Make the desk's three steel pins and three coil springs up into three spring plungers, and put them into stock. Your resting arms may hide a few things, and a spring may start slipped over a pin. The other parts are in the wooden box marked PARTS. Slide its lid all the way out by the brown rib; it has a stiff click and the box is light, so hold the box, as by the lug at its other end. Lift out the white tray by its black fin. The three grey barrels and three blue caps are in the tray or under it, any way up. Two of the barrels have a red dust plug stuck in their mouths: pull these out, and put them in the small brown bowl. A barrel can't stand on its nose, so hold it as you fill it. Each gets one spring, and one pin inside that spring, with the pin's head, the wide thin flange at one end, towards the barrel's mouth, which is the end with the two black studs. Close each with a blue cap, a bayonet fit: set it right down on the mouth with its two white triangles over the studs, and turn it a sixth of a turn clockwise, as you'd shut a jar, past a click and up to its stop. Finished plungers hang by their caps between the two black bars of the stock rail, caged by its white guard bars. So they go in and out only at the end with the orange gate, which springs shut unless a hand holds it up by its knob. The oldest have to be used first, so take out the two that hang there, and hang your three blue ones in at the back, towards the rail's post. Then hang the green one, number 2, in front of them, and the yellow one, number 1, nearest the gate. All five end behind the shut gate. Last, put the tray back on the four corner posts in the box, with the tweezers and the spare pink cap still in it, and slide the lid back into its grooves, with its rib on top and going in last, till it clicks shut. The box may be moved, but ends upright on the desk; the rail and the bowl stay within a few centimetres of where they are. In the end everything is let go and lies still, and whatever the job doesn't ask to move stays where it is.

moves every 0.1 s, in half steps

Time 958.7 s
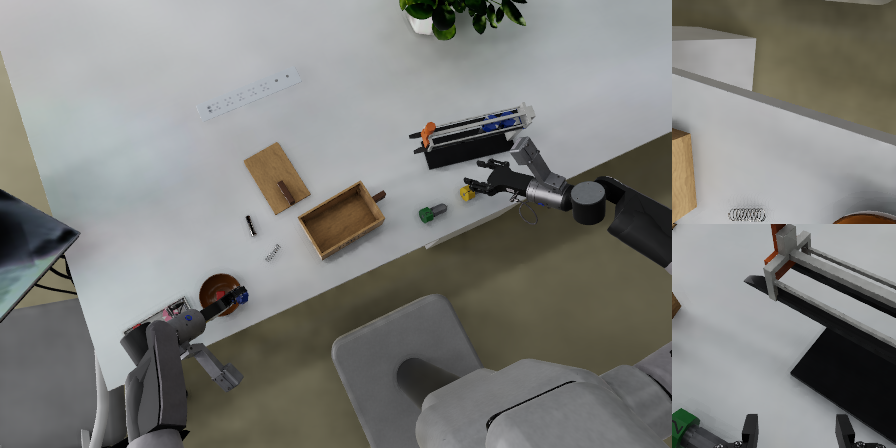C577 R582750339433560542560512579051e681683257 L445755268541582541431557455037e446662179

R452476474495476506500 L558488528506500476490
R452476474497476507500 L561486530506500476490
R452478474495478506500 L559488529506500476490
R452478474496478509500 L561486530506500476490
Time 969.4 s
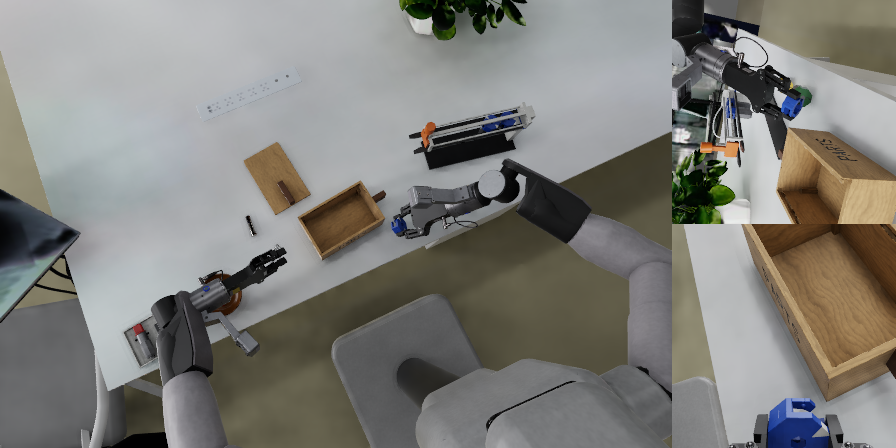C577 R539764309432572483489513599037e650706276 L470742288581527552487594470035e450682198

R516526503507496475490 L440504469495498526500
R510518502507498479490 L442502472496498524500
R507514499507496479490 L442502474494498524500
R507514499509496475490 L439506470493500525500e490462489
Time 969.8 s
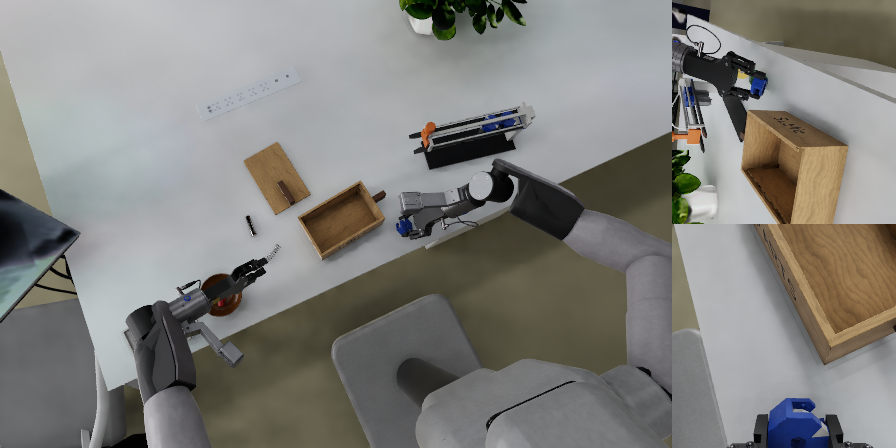C577 R543769310447584486490510599037e647704279 L459743282574543551472589465035e448677194

R502508501509496480490 L442502472494500524500e491462491
R498504499507496479490 L440504473493500525500
R501506498507496475490 L435504469492498527500
R496502498507496479490 L442502474494498524500
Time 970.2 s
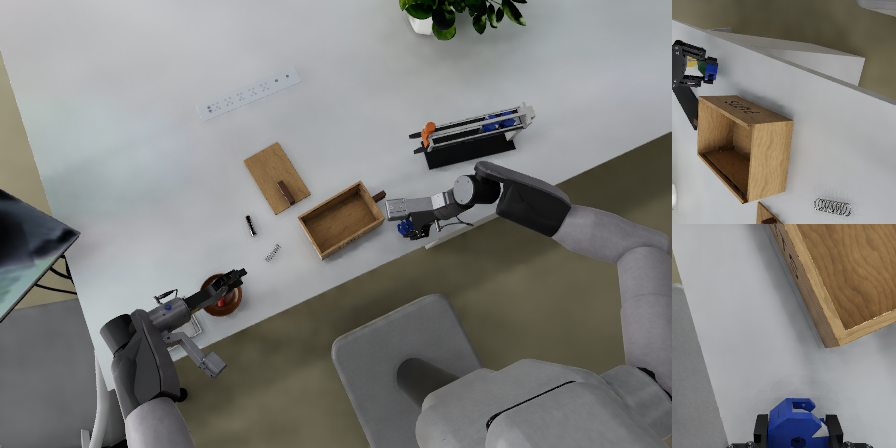C577 R544771310463592490489506599037e642701284 L446744276565558549457581461035e447670191

R497500501507496479490 L442502472497500523500
R499502502507496475490 L437504470495500526500
R497500501507496479490 L438502472494498524500e497472492
R497500501507494479490 L442502474494498524500e497470497
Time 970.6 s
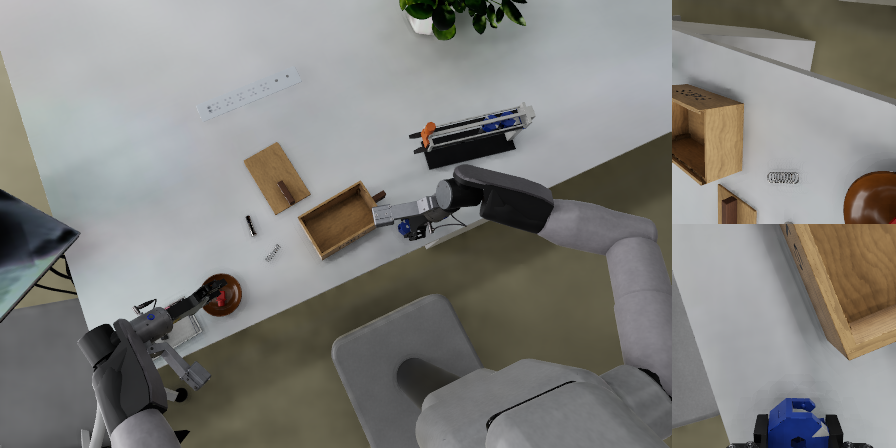C577 R545771310477597494488503599037e635699288 L436745271555569547445573458035e446667189

R501502503508496473490 L435504469492500527500
R497498503506496476490 L442502472494500524500
R495506502506496483490 L442502474492500523500
R498516504506496483490 L435504469491500525500
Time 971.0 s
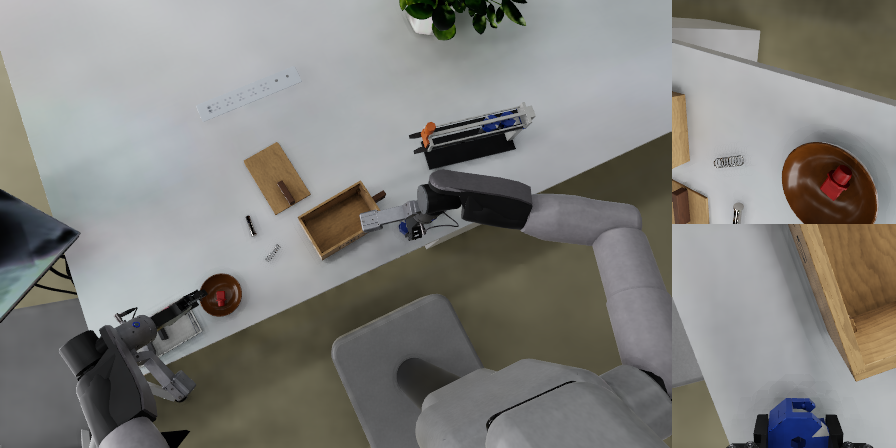C577 R545773310495600499485501599037e625694293 L422746264541581542432557454035e446663187

R499518497503498484490 L442502474495500522500
R497516501501498492490 L440504473494500524500
R497518501 L435504469492500527500
R500520500 L442502472494500524500
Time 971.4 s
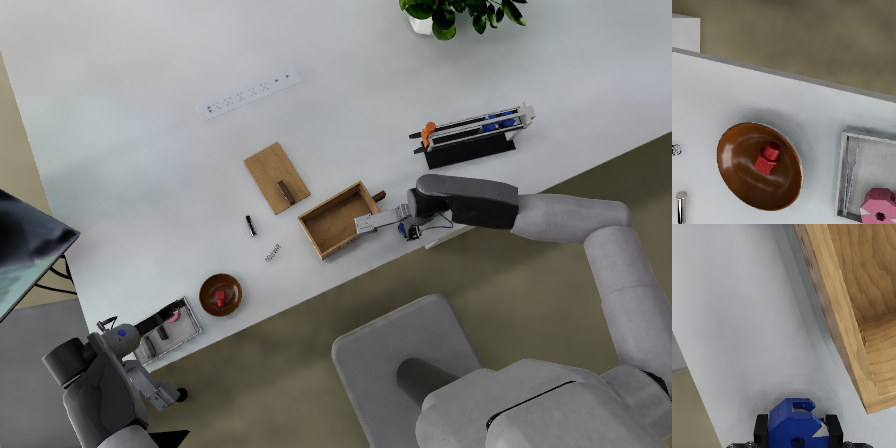C577 R545776310501600500484500599037e621693293 L409747258525589537423542451035e446661185

R500512496 L444502473493500521500e501482498
R497504497 L437504470491500525500e500482500
L441502471491500525500
Re498490504 L442502472492500523500
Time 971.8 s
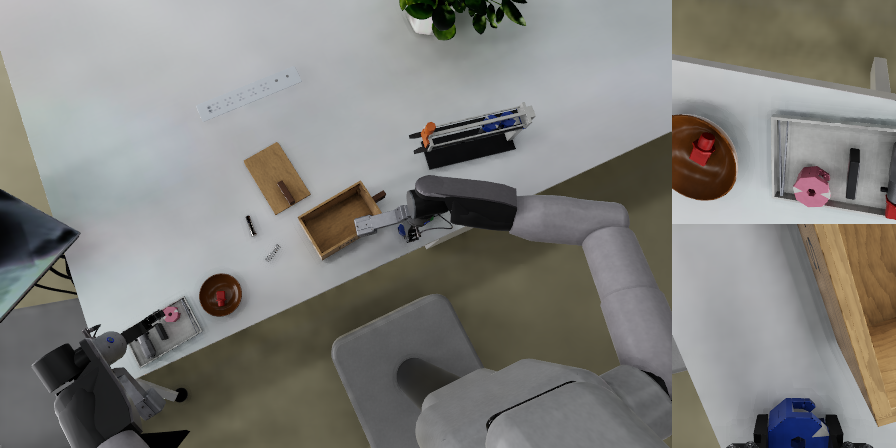C577 R545777310501600499484501599037e621694293 L397748253510594532418526450035e446658185

Re500490504 L441504471492500523500
L444504473493500521500
L468502483496500514500
L473502486495500511500
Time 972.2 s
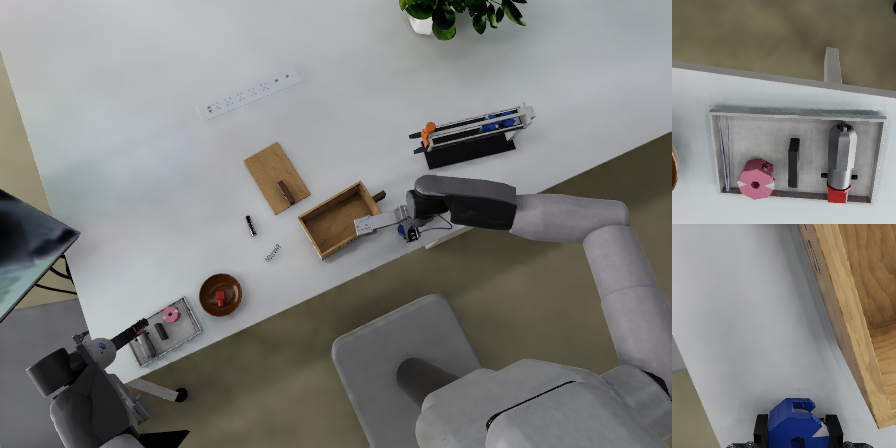C577 R545777310501600499484501599037e620693294 L388748248499596528415513449035e446658184

L472502485495502511500
L472502485497500512500
L477502488498500510500
L484500493498500505500
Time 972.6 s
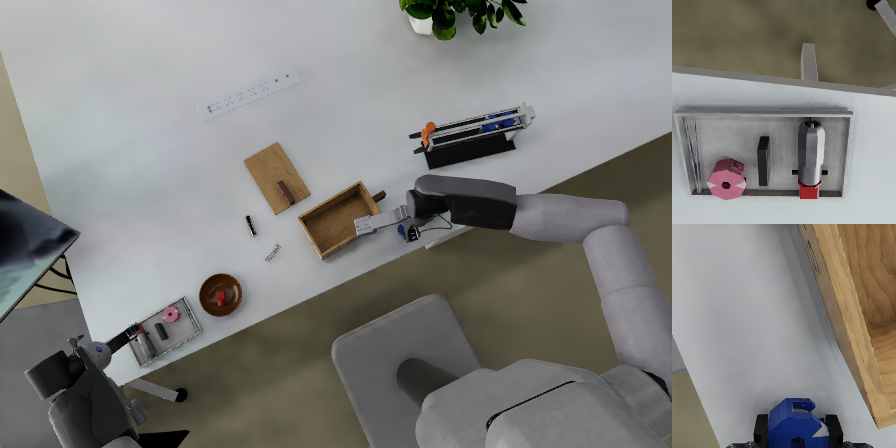C577 R545777310501600499484501599037e620693294 L383749246492596525414506449035e446658184

L484500493498500505500
L484502491498500505500
L484504491497500507500
L484504491497500507500
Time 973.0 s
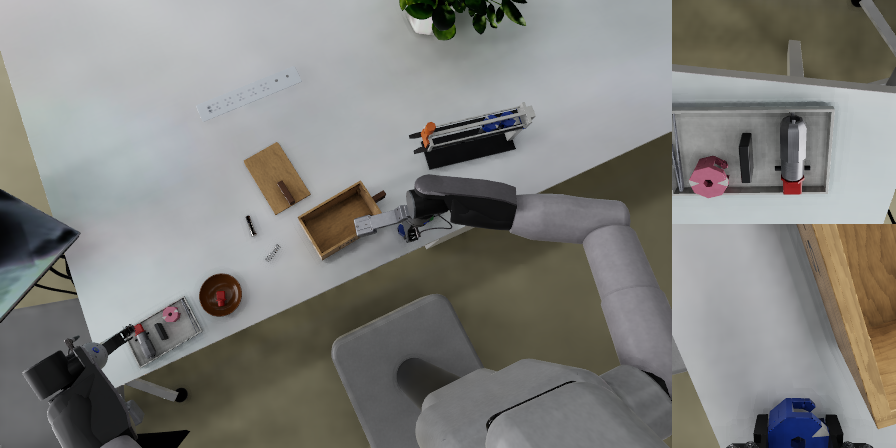C577 R545777310501600499484501599037e620693294 L380748245488596524414502449035e446658184

L491504491
L496502494
L498502495
L497502497
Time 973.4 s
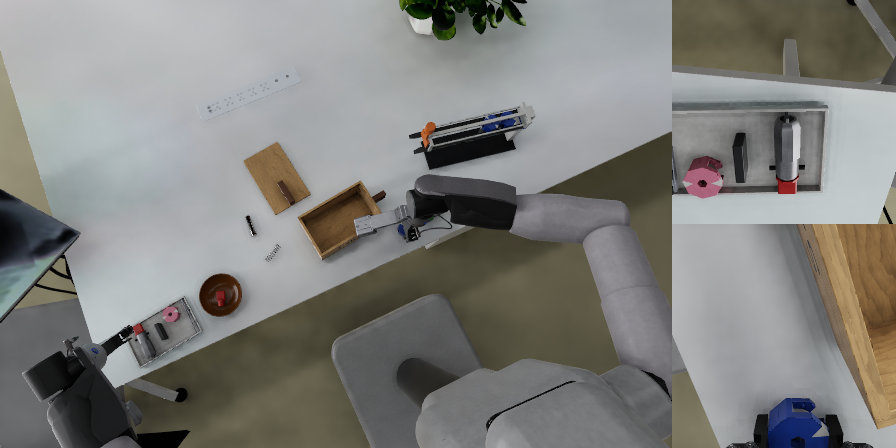C577 R545777310501600499484501599037e620693294 L380748245487596524414501449035e446658184

L499504497
L499504497
L501504498
L501502498
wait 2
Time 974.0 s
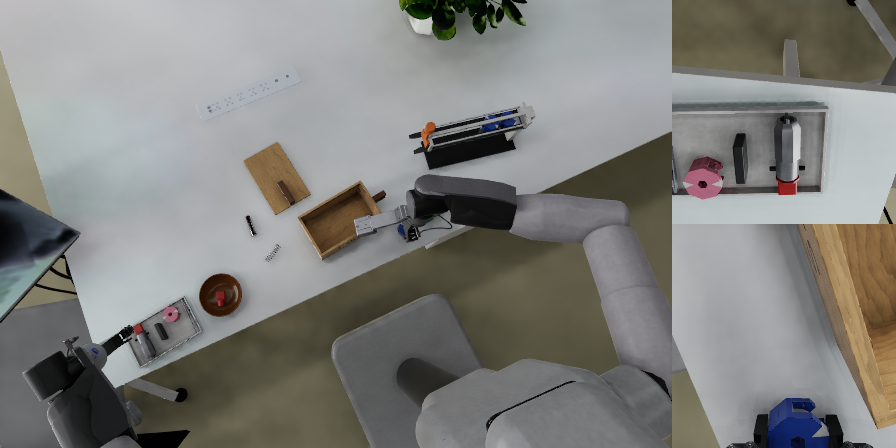C577 R545777310501600499484501599037e620693294 L380749245487596524414501449035e446658184

L499502497
L499502497
hold
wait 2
R500500500500500500514 L492510503502500496500
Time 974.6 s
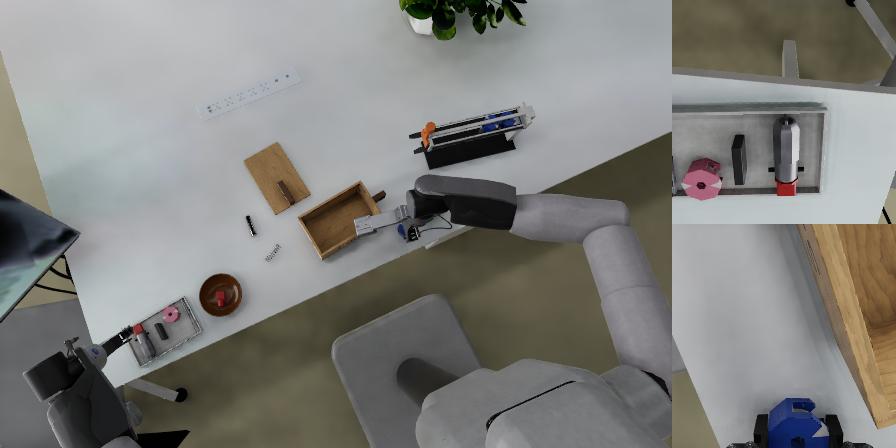C577 R545777310501600499484501599038e620693294 L379749245488596524414502449035e446659186

R500500500500500500514 L485518509505502494500
R500500500500500500510 L477528512504502491500
L473534512505500489500
L479526504
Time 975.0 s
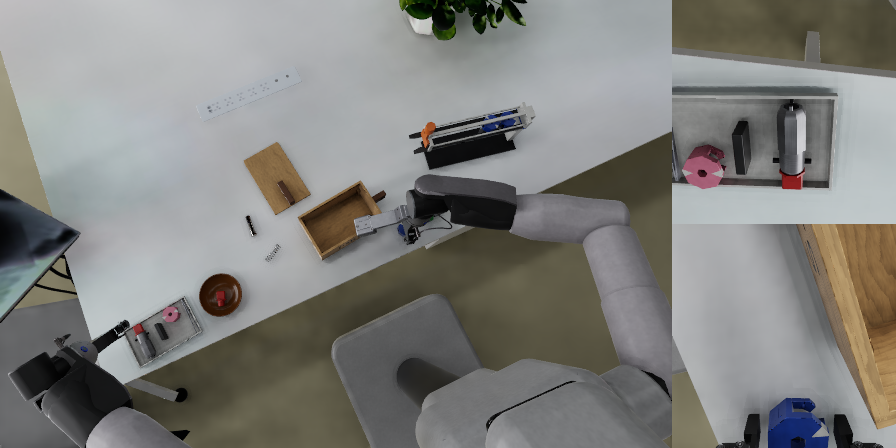C577 R545777310501600499484501599048e620693294 L376753248495595529414511450035e448667199

L490516493e513544539
L497504497
Le505512509
R500486500 Le505512509
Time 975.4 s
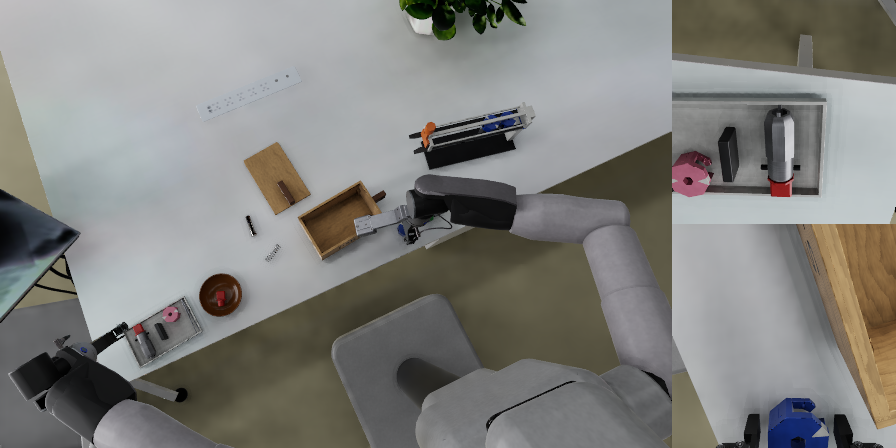C577 R545777310501600499484501599048e621693294 L374754247494596528414509450035e449671202

R500472500 L502500505e503510508
R504450502500502509500 L503500503e503508508
R507438503502504516500
R511450505502506525500 Le504506506
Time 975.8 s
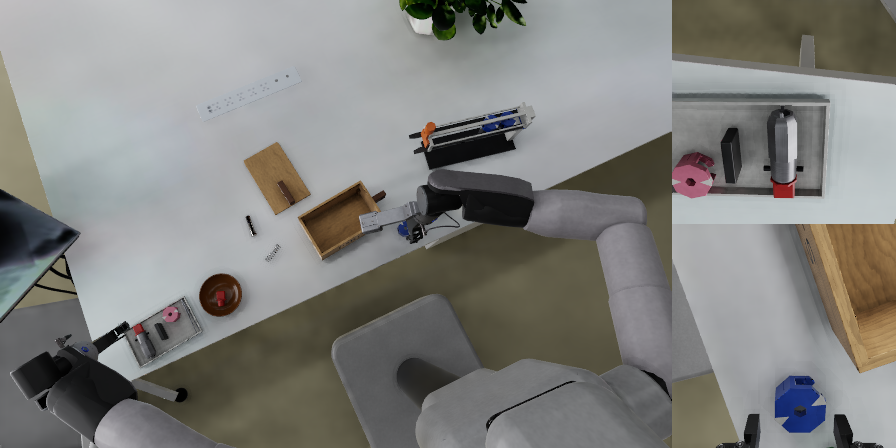C577 R545768310492600500485499599048e628690294 L375755247495596528414510450035e449671202

R514464504502506534500 Le503508508
R521476496497506536500e599516465 Le503508508
R523478497498506534500e594508461 Le503508508
R523476503501506533500 Le503508508
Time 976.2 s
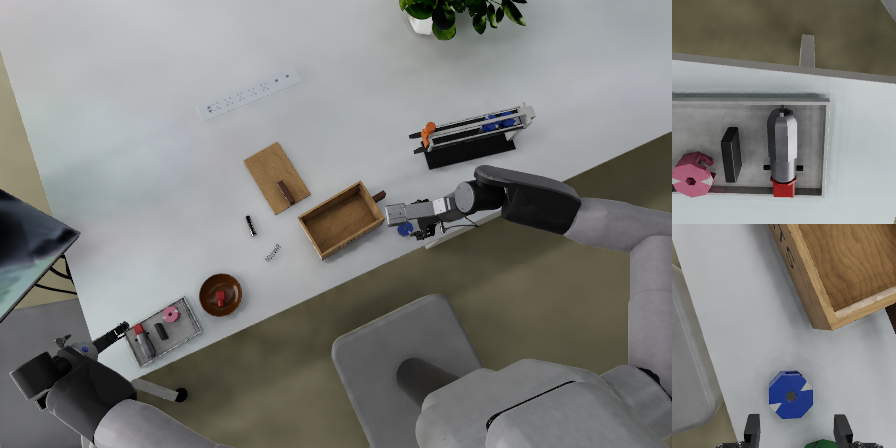C577 R547761310466594501489495599048e646692287 L375755247495596528414510450035e449671202

R521476496498506534500 Le503508508
R523478497498506534500 Le503508508
R524478500498504534500 Le503508508
R524480500496504533500 Le503508508
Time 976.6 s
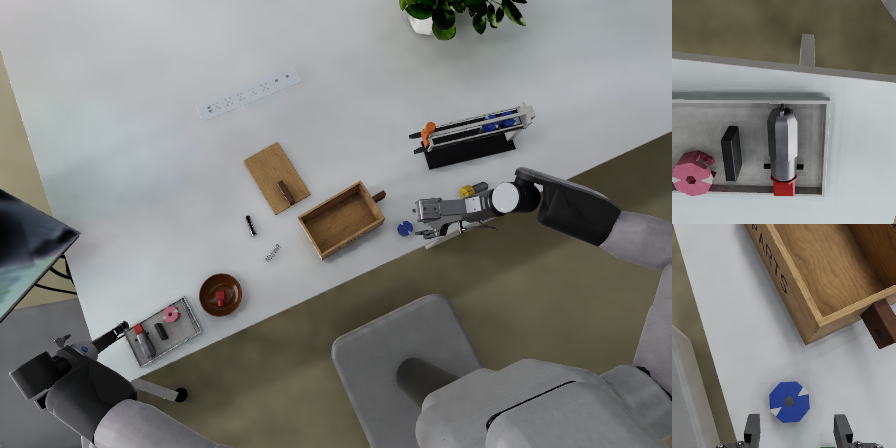C577 R549756310445583501492494600048e660693279 L375754247495596528414510450035e449671202

R524480500496506533500 Le503508508
R524480500496506533500 Le503508508
R527480499497504531500 Le505508509
R526480501497504531500 Le505508509
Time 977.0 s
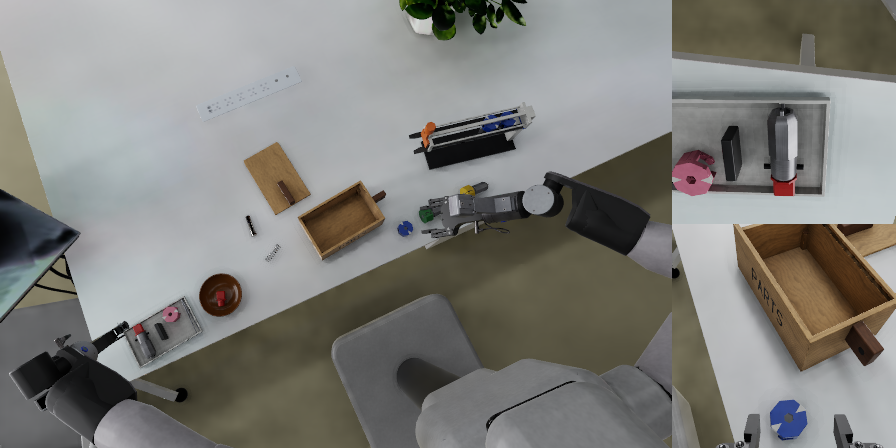C577 R552749310422563500497495600048e671688270 L375754247495596528414510450035e449671202

R525482502497506531500 Le505508509
R525484502495504531500 Le505508509
R524482500495502531500 Le505508509
R517494501497504516500 Le505508509
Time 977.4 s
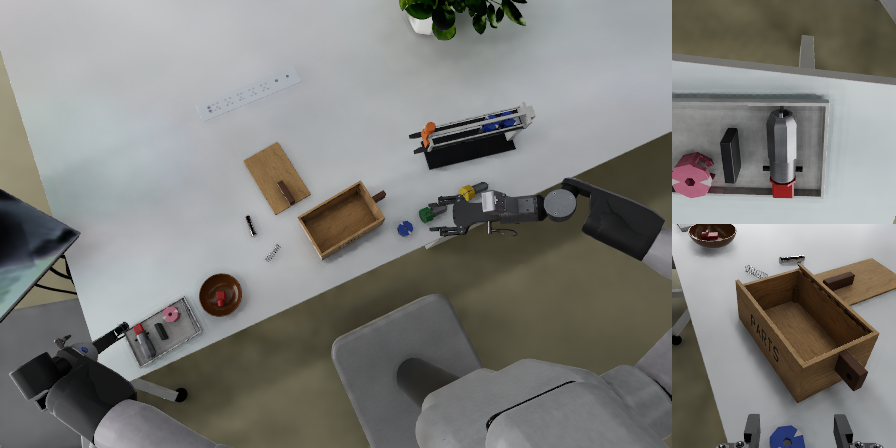C577 R555744310410544501499497600048e675685266 L375755247495596528414510450035e449671202

R515496500498502514500 L500498504e505508509
R511482500498500523500 L500498504e505508509
R514490502498502519500
R510498502498502510500
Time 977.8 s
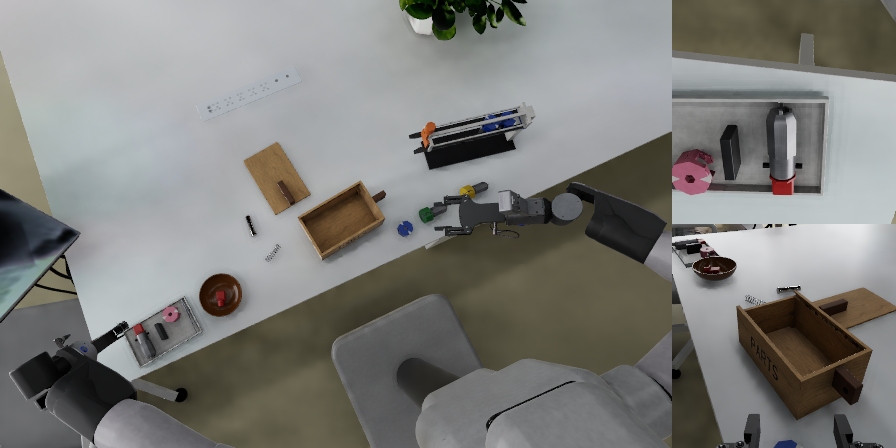C577 R558741310405531501501498600048e676685264 L375754247494596528414510450035e449671202

R508496501498502510500
R508488501498502514500
R507490499497500516500
R508490501497500516500
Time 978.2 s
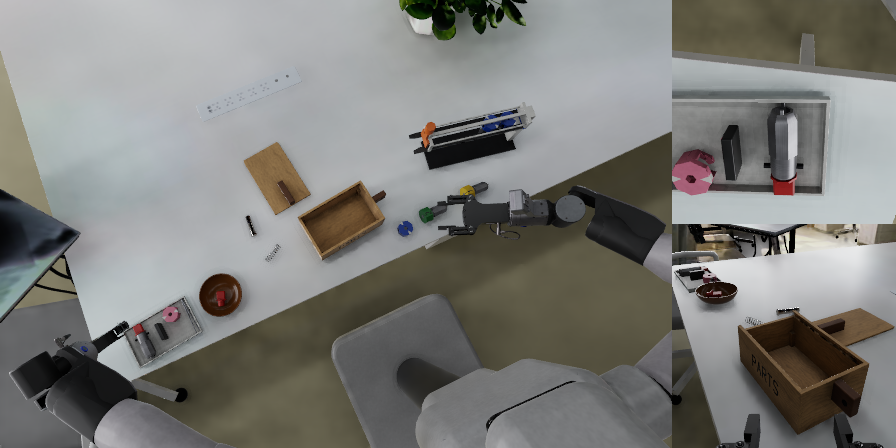C577 R559739310402522501501500600048e676686263 L375754247494596528414510450035e449671202

R505494502498500510500
hold
hold
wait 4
L510524487
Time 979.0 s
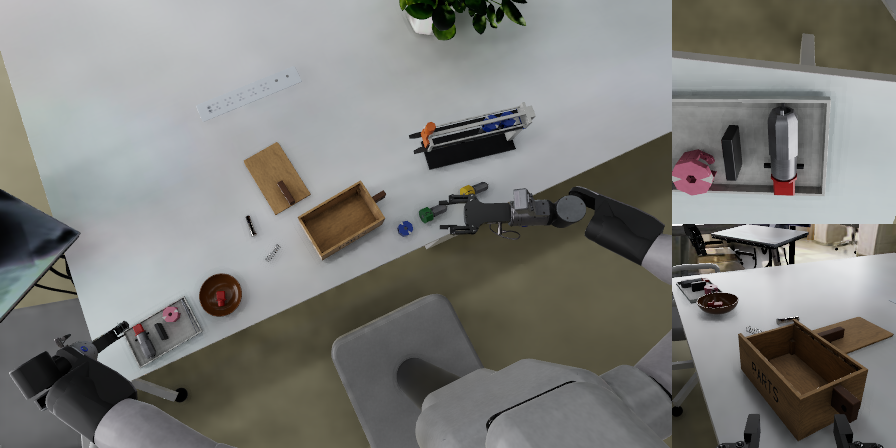C577 R560739310402517501501501600048e676687263 L375756247494596528414509450035e449671201

L520548476
L527554473e490498449
L524552480
L521548479
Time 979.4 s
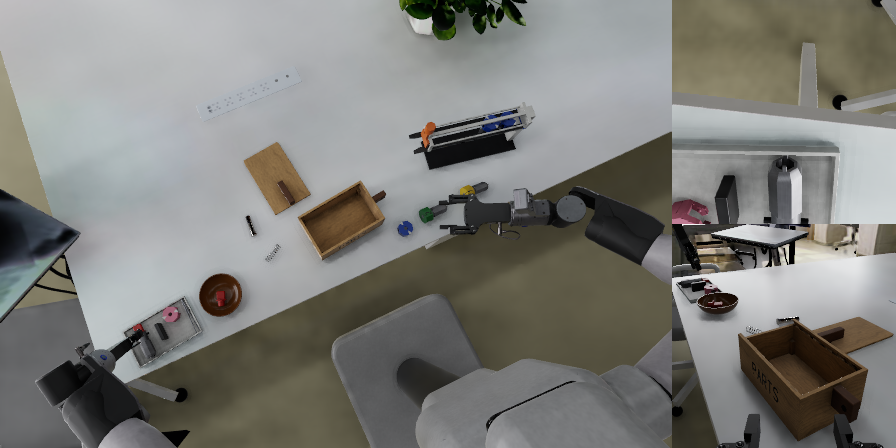C577 R560739310402517501501501600048e676687263 L379766242494596528414510450035e447670192

L517540481
L509522489
L505518494
L501520498
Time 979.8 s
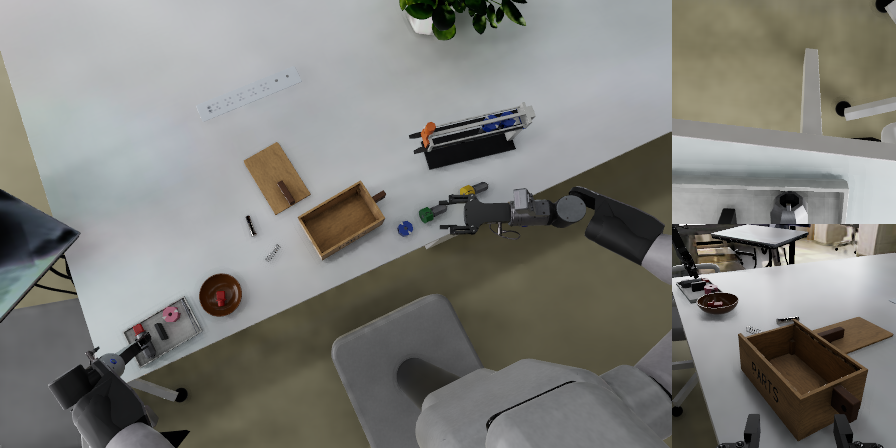C577 R560739310402517501501501600048e676687263 L381771240495596528414510450035e447671190

L502522496
L503518499
L500510500
L500510500
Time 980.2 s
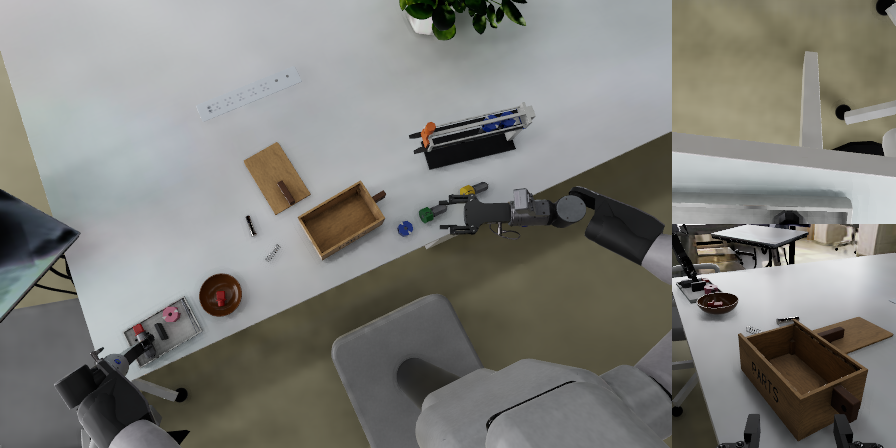C577 R560739310402517501501501600048e676687263 L382774240495596528414510450035e447673191

L499512502
L500516500
L502514501
L502508501501500498477
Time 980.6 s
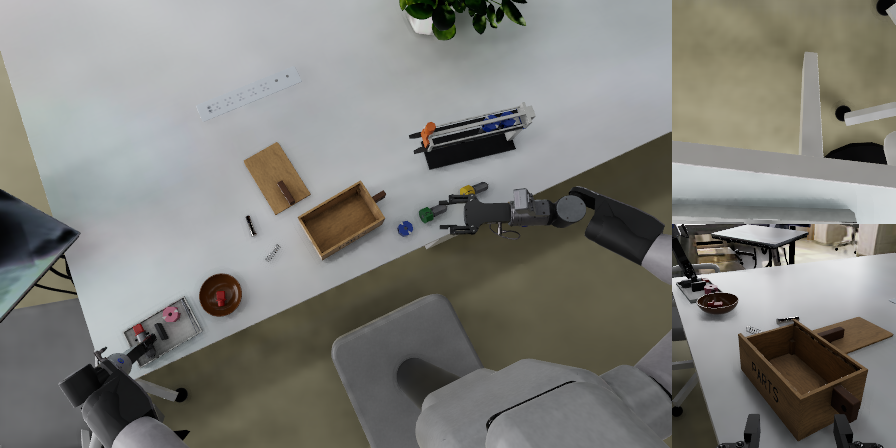C577 R560739310402517501501501600048e676687263 L382777240495596528414510450035e447675192

L499502502501500498477
L497500501500500500486
L500500500500500500487
L500500500500500500487
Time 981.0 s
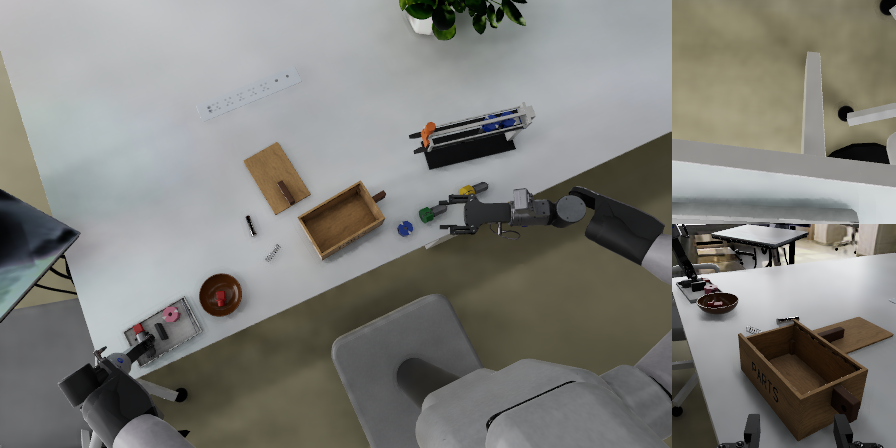C577 R560739310402517501501501600049e676687263 L382777240495596528414511450026e448676194

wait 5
R486488498495494498500 L498478499
R473476497490488493500 L498456499
R456454500487480494500 L517432512504506495490
R445442500485474495500 L540424524507512490490
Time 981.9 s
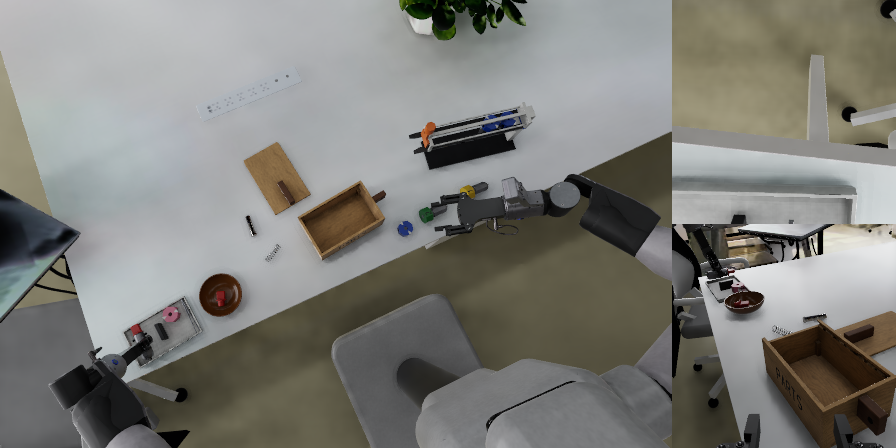C577 R554734308403522488490512599049e673689267 L385768241499596528413513453026e446670189

R449444506486478496500 L553440533510516487490
R455450508488482497500 L559460535511518485490
R459458504488482497500 L560472531509518484490
R460460502487482499500 L560474531509518484490
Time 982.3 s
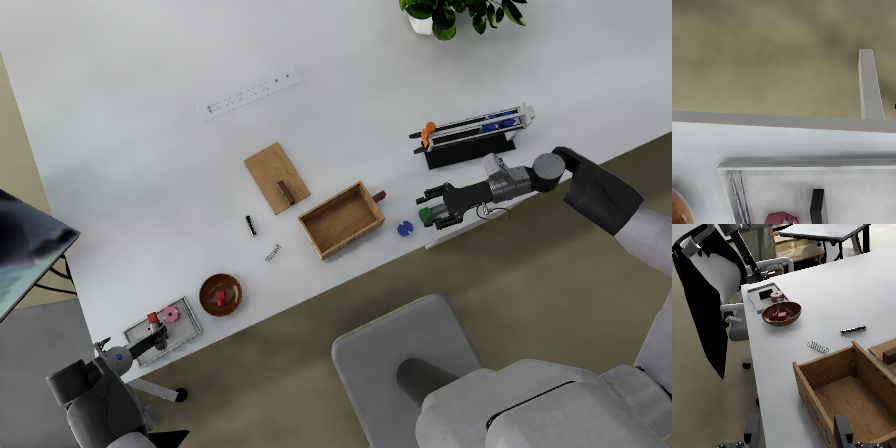C577 R545725308407523471476523594049e664694274 L398761247514593534410526465026e446664185

R460462502487482499500 L561474530511518485490
R460462502487484499500 L559474529511518485490
R460462502487484499500 L559474529511516485490
R460462502487482501500 L559474531513516486490
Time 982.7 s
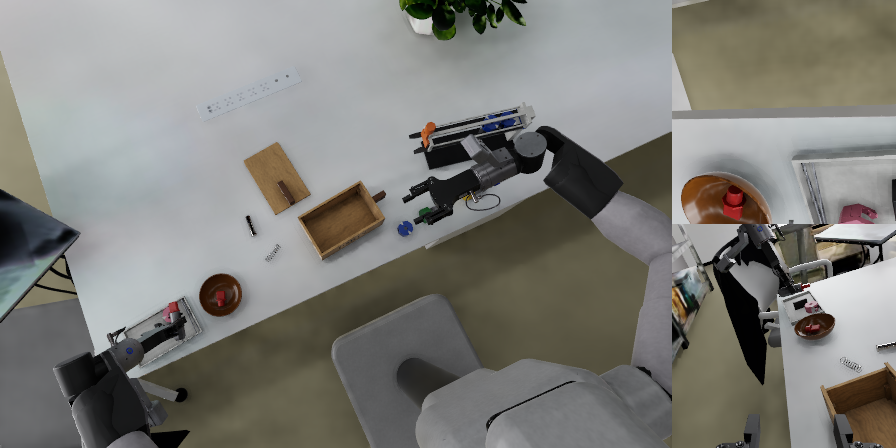C577 R538718308412520457465533588049e654696280 L411756253529588538410539479026e446663184

R460464502487482501500 L560474531513518486490
R475478502494490499500 L559474529513516486490
R490492502 L562472532515516485490
L560472531515516485490
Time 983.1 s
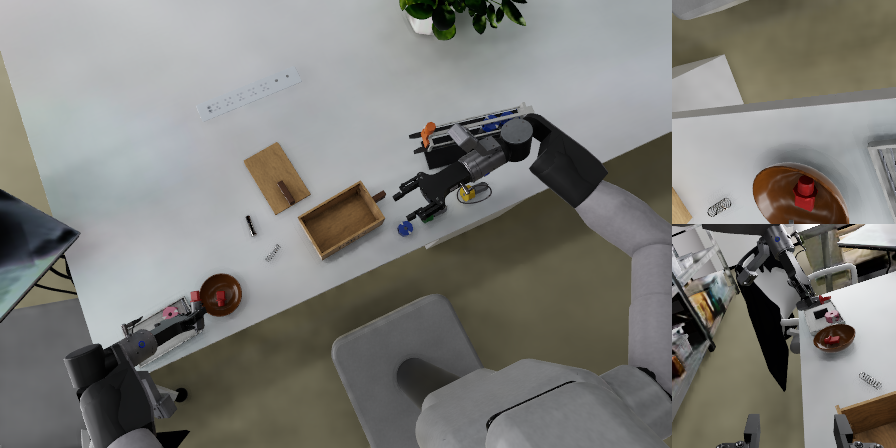C577 R534714308415517451459536584049e647696285 L423751258543580542413549494026e446663184

L561474530515516487490
Re506484507 L563474530517516486490
Re505480509 L563472530517514486490
R503502503 L562476528515514487490
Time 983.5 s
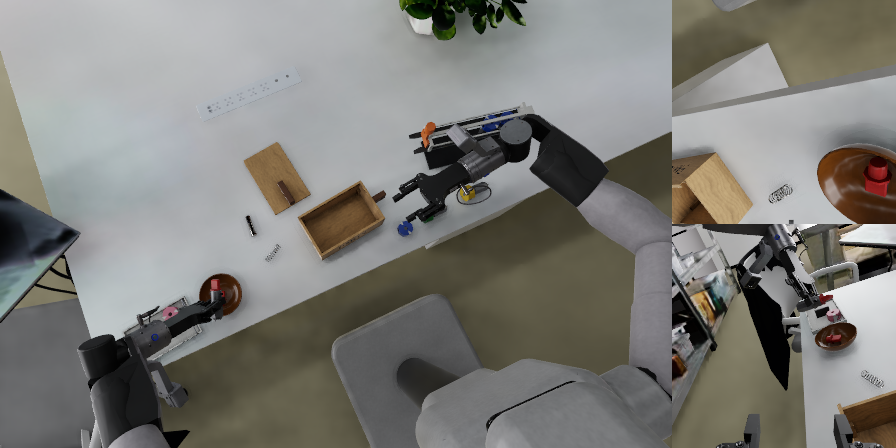C577 R534715308415518450459537584049e648694285 L436746264555570545419557509026e446663184

L566474529517514486490
L563476530517514486490
L564476529517514486490
L564476529519512487490
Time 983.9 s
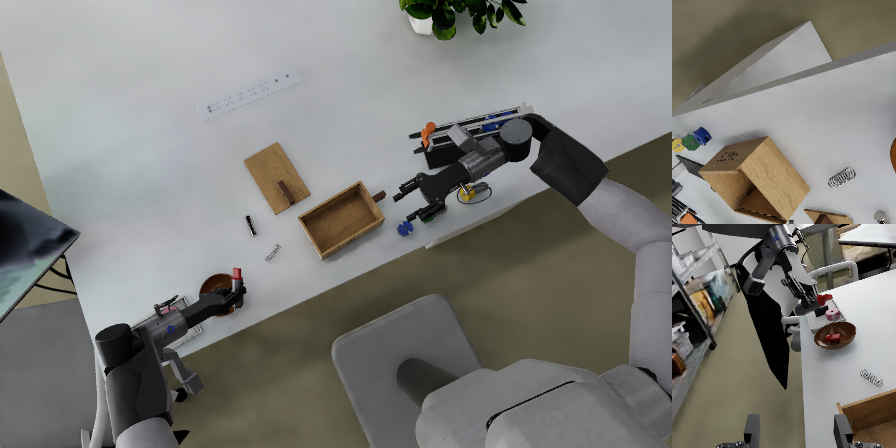C577 R534715308415518451459537584049e648694286 L447741270565560547425562523026e446664185

L565476527517512486490
Re504486506 L565476527517512486490
Re504484506 L566476529520512485490
L565476527520512485490
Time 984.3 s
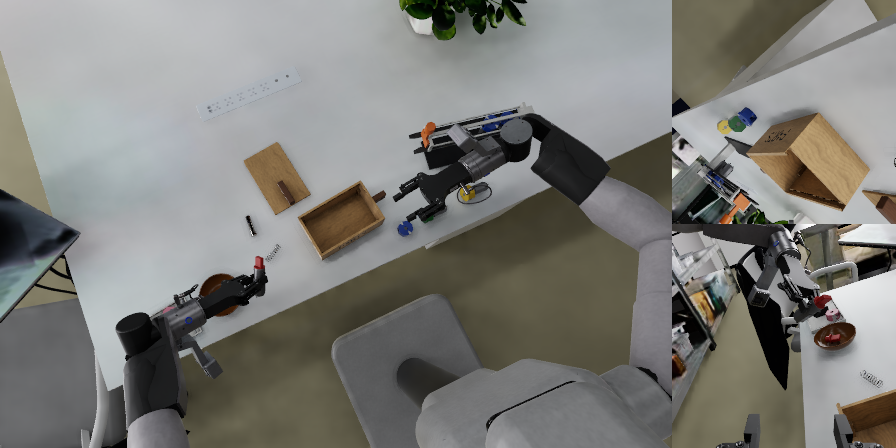C577 R534715308415518451459537584049e648692286 L460736276574546549434565538026e446665186

L563478526519510487490
L564476529521510487490
L565476527521510487490
L565476527519508487490
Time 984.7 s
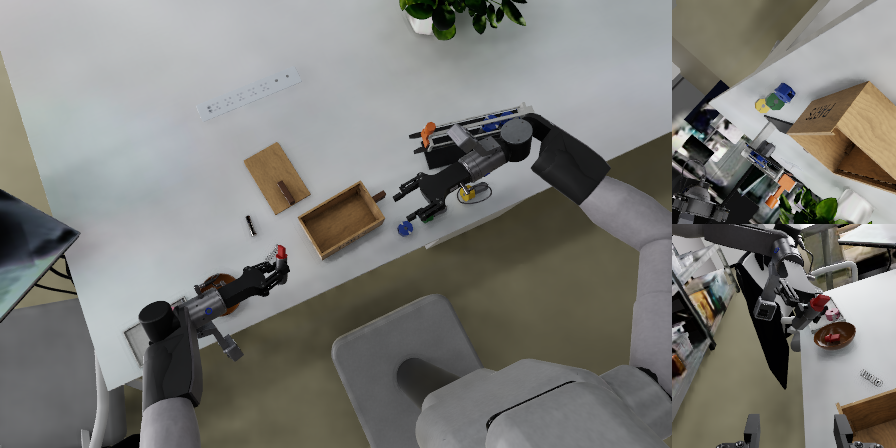C577 R534715308415518451459537584049e648692286 L474730282582530549445564553026e446668189

L565476527520508485490
Re502486505 L562476528522506486490e505528513
Re502484505 L565476527521506487490e506528511
L565476527522506486490
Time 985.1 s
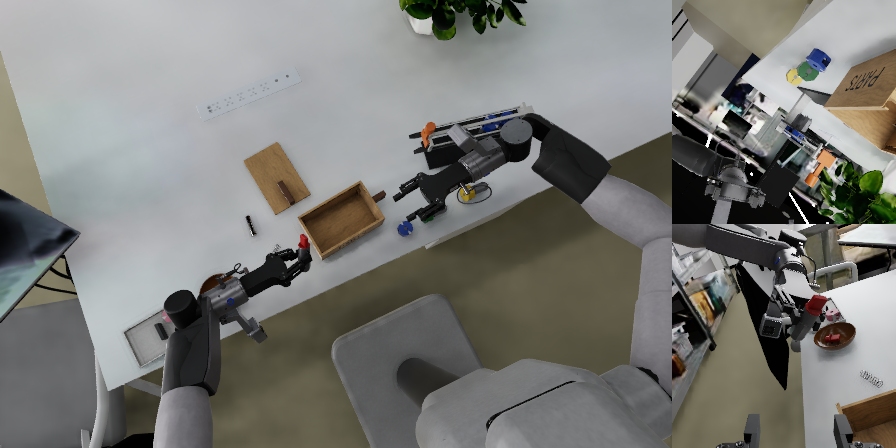C577 R534715308415518451459537584049e649690287 L487725288586514549453560565026e447673192

L565476527522506486490
L563478526521504487490
L565474527522504486490
L563476526520504485490
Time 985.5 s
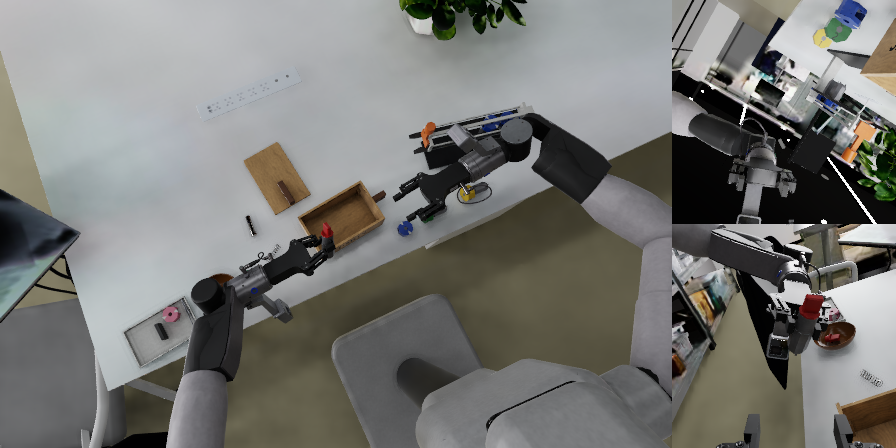C577 R534715308415518451459537584049e649690287 L500720294588498547461553576026e449677198

L563476526520502485490
L563476526522502486490
L559478524521502487490
Re502486505 L537486516512500492490
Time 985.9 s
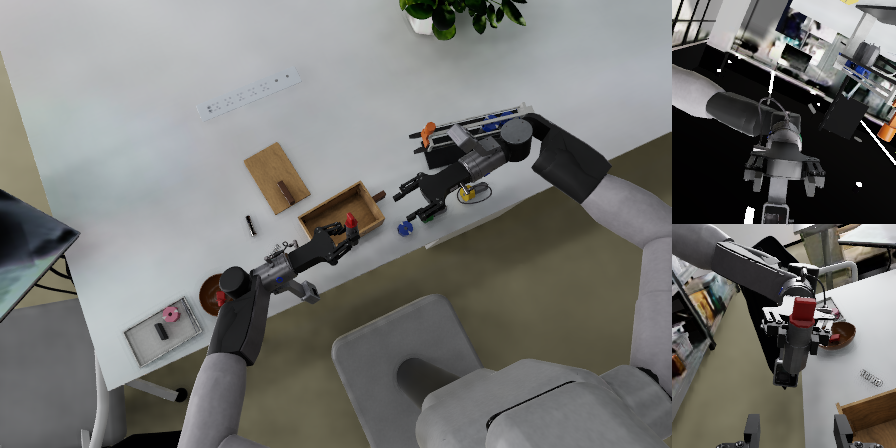C577 R534715308415518451459537584049e649690287 L511716298588483544467544583026e452683204

Re502486505 L527488514510498493490e510524507
L526486516510498493490e512528508
L529488513510500493490
L523490512509500495490
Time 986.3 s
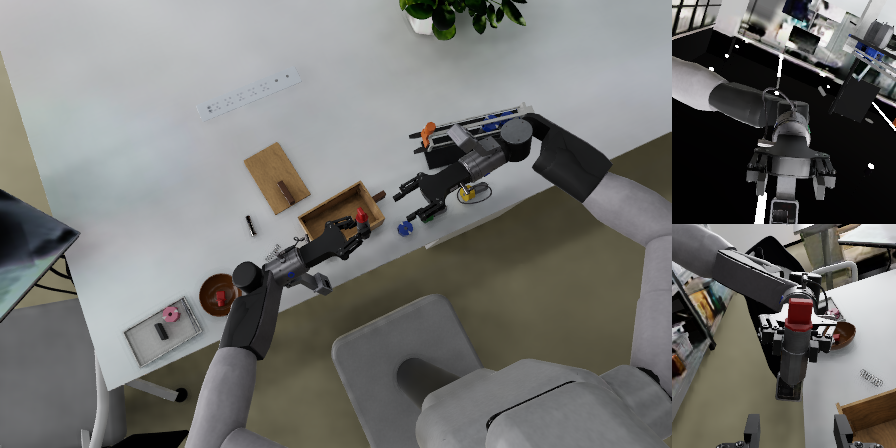C577 R534715308415518451459537584049e649688288 L517714301587477543468540586026e454687205

L517492510507498494490
L514492508506498496490
L512494508503500497490
L512492508504500495490
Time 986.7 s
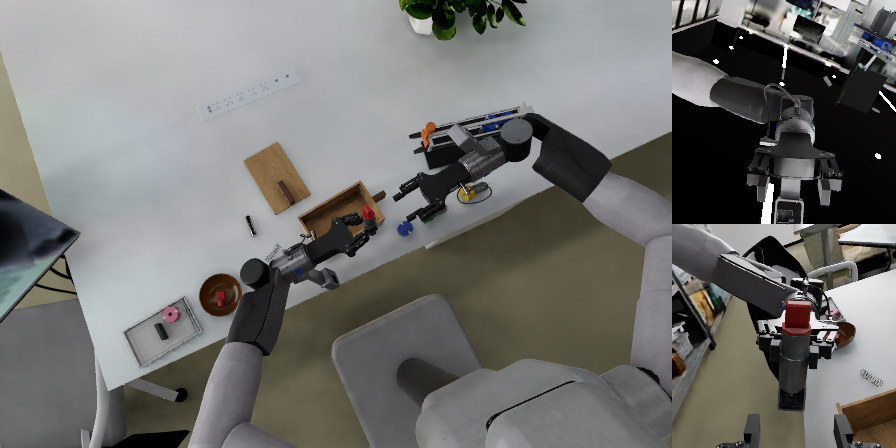C577 R534715308415518451459537584049e649688288 L520713302586473543469538587026e455689207

L512492508506498496490
Re500488504 L511494505
Re500488504 L506496505
L503496503e504510500
